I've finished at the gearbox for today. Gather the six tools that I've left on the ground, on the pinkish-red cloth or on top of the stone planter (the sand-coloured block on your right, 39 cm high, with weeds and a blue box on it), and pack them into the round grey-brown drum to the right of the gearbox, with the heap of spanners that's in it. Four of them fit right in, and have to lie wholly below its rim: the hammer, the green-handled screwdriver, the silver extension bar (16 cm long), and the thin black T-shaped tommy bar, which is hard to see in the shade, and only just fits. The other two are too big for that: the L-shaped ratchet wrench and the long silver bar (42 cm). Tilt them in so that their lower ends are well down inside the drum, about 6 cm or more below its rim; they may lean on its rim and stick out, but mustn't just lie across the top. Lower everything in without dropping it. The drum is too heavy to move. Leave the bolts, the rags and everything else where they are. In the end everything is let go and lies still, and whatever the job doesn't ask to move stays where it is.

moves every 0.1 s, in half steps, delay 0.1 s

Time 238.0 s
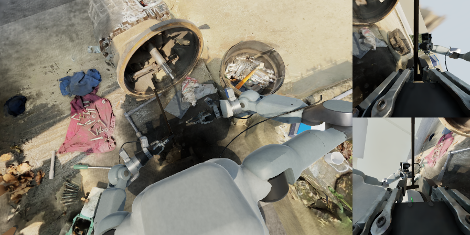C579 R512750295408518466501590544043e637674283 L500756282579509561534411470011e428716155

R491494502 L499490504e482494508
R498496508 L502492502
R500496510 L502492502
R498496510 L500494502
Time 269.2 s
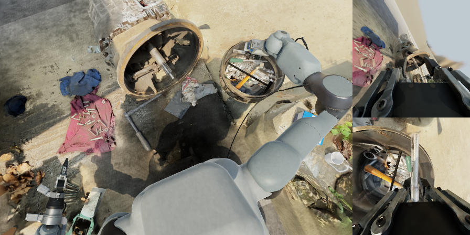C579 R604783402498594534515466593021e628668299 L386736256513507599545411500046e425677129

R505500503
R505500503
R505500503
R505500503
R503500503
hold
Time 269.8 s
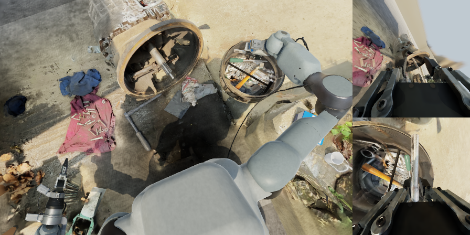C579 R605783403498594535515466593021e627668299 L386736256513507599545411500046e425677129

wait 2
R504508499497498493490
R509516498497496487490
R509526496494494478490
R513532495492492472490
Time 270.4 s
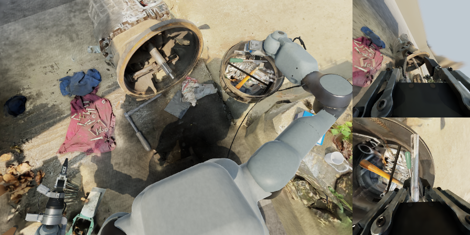C579 R607787402506594533509467594021e625670302 L386736256513507599545411500046e425677129

R507554495494494478490
R504572499496496489490
R510586494497498493490
R513588495
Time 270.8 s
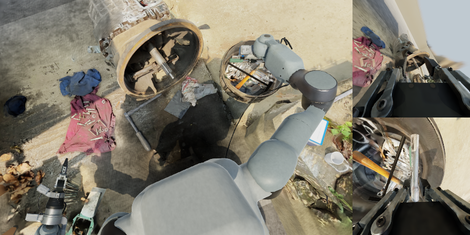C579 R607800402515594531501469595021e618676306 L386736256513507599545411500046e425677129

R511580496
R509570498
R510554500
R509546498
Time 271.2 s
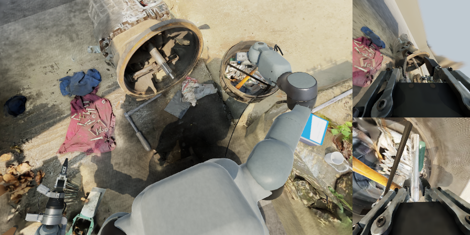C579 R607814401515594530501469595021e610685309 L386736256513507599545411500046e425677129

R508532500
R508524500
R506512501500502500514
R504504501500502500513
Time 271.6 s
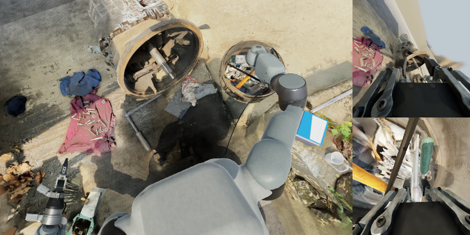C579 R608819401516594530501469595022e606689310 L386736256513507599545411500046e425677129

R502500500500502502512
hold
hold
R497502497
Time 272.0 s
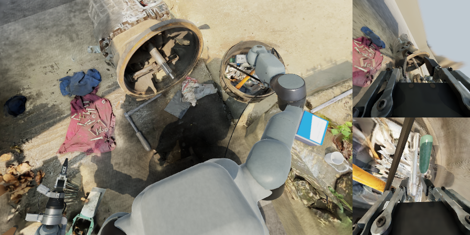C579 R608819402515594530502469595033e606689310 L386736256513507599545411500046e425677129

R497502497
hold
hold
hold
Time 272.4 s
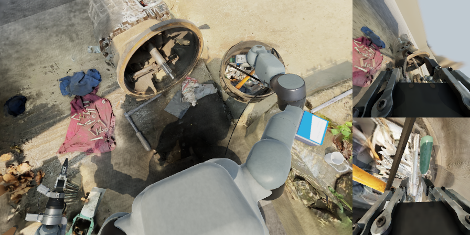C579 R608819402515594530502469595033e608687309 L386736256513507599545411500046e425677129

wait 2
R498468491
R494438482
R490396488
R480376488
R451376481496492507510
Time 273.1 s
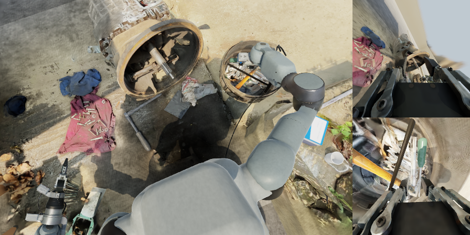C579 R608802398516594529504470595033e618677305 L386736256513507599545411500046e425677129

R427388468493488515510
R393422454487482522508
R378450447484480527500
R368470439483480529500
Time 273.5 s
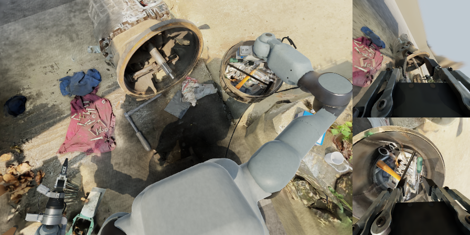C579 R590786389500598521497479598043e626667301 L386736256513507599545411500046e425677129

R374470440483480529500
R379476437482484527500
R381482435484488527500
R379494427484492527500
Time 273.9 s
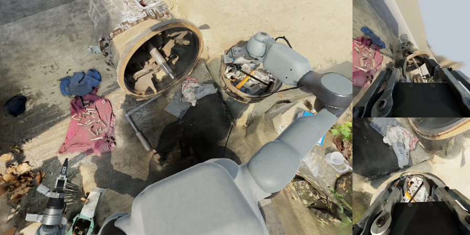C579 R565781376478597508490490599043e626667301 L386736256513507599545411500046e425677129

R382504419482496525500
R388516414483502523500
R392522413483508521500
R399532408484512519500e496538491
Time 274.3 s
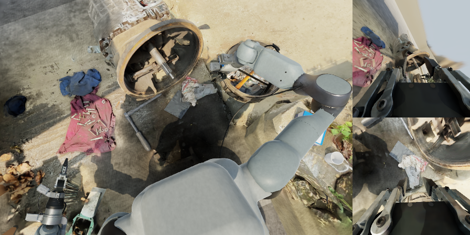C579 R542783359462592497493501600043e625671301 L386736256513507599545411500046e425677129

R398536406484514519500e496542491
R398540404482518517500
R400540405483522513500
R398538406485524511500
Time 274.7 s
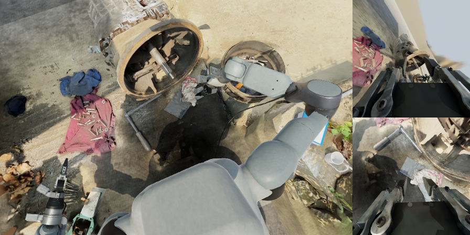C579 R522790342450587493507512599043e623679300 L386736256513507599545411500046e425677129

R398536406486526509500
R395536408485530505500
R393536409485532501500
R391534409486534499500
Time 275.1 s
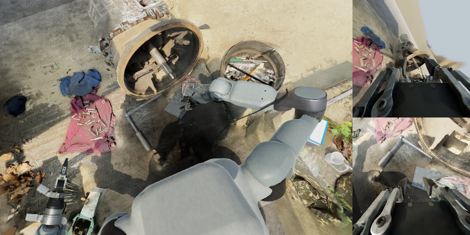C579 R501798326446584497529522593043e617691298 L386736256513507599545411500046e425677129

R391534409484536499500
R390534411484538497500
R392534415485540495500e417586484
R390532415485540495500e406584482
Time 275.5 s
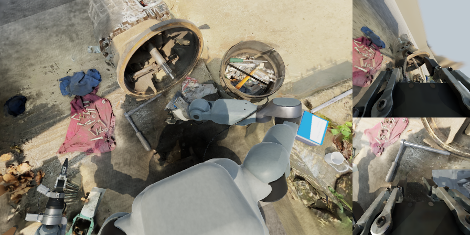C579 R479805309449586503555530578043e604709294 L386736256513507599545411500046e425677129

R393534417485538493500
R406534424487536495500
R417532437489534495500
R446528458491524494500
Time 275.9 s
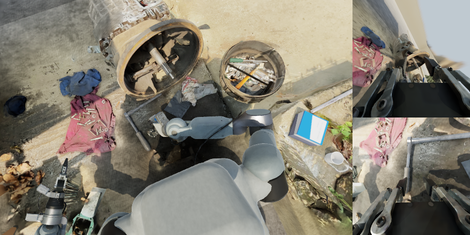C579 R460811294453588508574534558043e587724287 L386736256513507599545411500046e425677129

R461518471495516497500e451524479
R487512495498510498500
R498508498
R503502503
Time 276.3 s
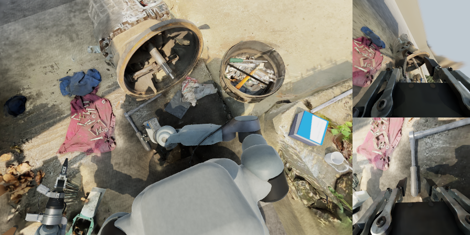C579 R455813290455589508578535552043e579729283 L386736256513507599545411500046e425677129

hold
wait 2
R484512515
R467524530
R448540550
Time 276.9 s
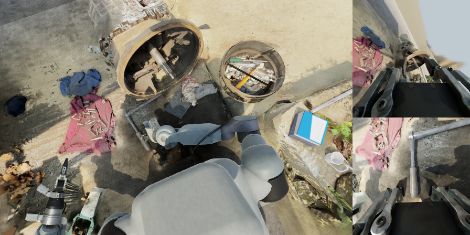C579 R451815293455589509578535552043e575729284 L386736256513507599545411500046e425677129

R439552563500498498500
R447562554
R460568541
R478564518
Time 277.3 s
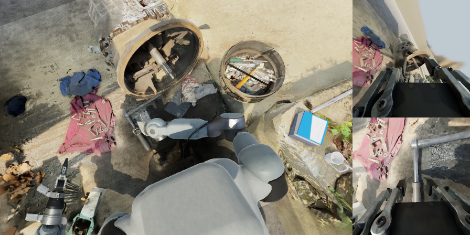C579 R439825301454589508577535553043e562729285 L386736256513507599545411500046e425677129

R485552513
R492536510
R496524507
R499512504500500500460e492494510
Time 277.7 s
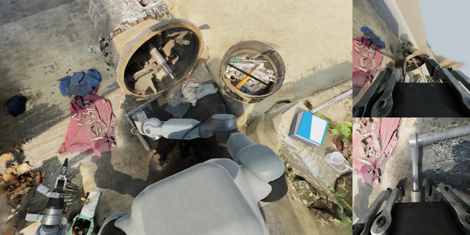C579 R437833303455589508578534552043e555729285 L386736256513507599545411500046e425677129

R500504502500500500460e498494510
R500500502502500500467
R502500502502500500481
R502500502500500500481
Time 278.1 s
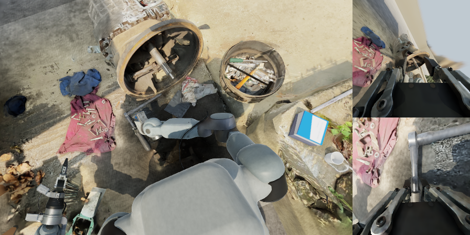C579 R437833303455589508578535552019e554729285 L386736256513507599545411500046e425677129

R502500502500500500481
hold
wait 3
R502474498
R505448497
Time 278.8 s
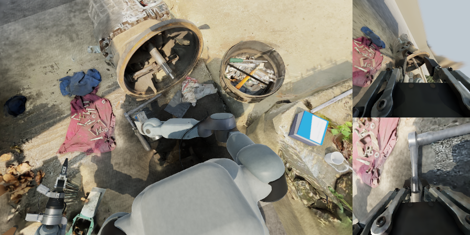C579 R438833303456590508578533552019e556729286 L386736256513507599545411500046e425677129

R504418499502500500490
R501396496
R534406512505496497483
R500500500500500500484
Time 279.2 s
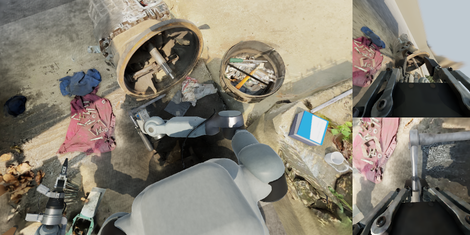C579 R446820304460591510580529553016e563728288 L386736256513507599545411500046e425677129

R500500500500500500485
R501490488
R497478493
R484486499
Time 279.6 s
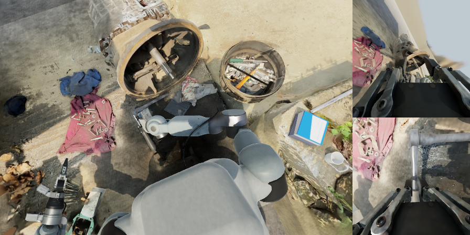C579 R448822304462592510580527553016e565727289 L386736256513507599545411500046e425677129

R482486498
R486488499
R491492502
R496496501
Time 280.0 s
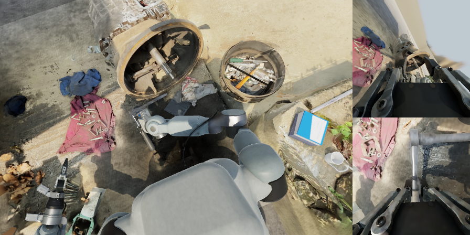C579 R447820304461592510580529553016e565727289 L386736256513507599545411500046e425677129

hold
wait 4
R508470500
R515440499
R541422509503498495490
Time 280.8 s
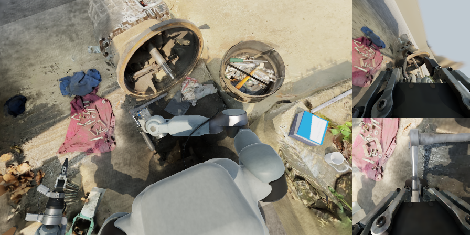C579 R448815304461592510580528553016e568726291 L386736256513507599545411500046e425677129

R568420519508498492490
R599434534511498486490e571458542
R618450540512496480490e574448547
R626456544517496479490
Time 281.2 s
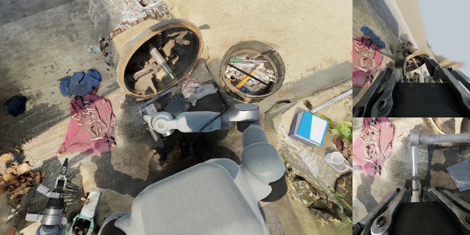C579 R466802310471594516582516555016e580720296 L386736256513507599545411500046e425677129

R628458542515496479490
R626460540512496480490
R627462546514496481490e577428531
R630464553514496483490e579416532
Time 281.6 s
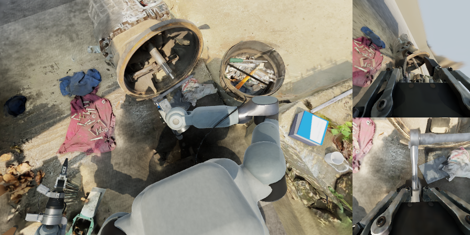C579 R495793321484595526582498557016e598707301 L386736256513507599545411500046e425677129

R631466557514496485490
R632470559513498486490
R630472559511498486490
R632474561511498488490e582408489
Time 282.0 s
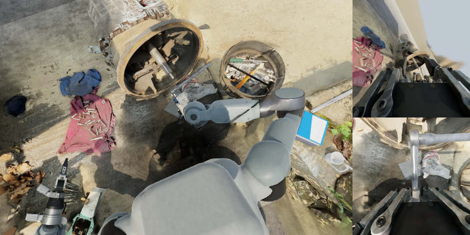C579 R519787332491594533580487559016e615691301 L386736256513507599545411500046e425677129

R633474568510498490490e580402483
R636476572512500492490
R636478572510500492490
R636480572510502494490
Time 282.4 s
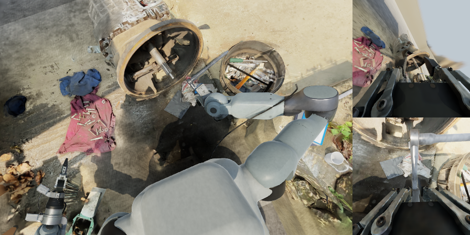C579 R540782343493592538578481559016e628676296 L386736256513507599545411500046e425677129

R637482577509502496490
R641484584509504496490
R643486584509504498490
R641486588508504500490
